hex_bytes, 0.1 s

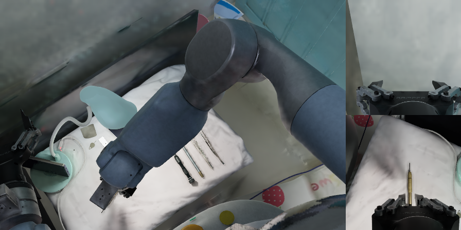R -149 1159 165, -15 99 -2, -83 -11 54, 20. L -355 823 257, -40 29 87, 91 2 41, 104. Camera 1284, 0 95 31, 100 0 0

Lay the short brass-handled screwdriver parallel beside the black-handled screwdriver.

8047F880880080180DD08800800800800800800000
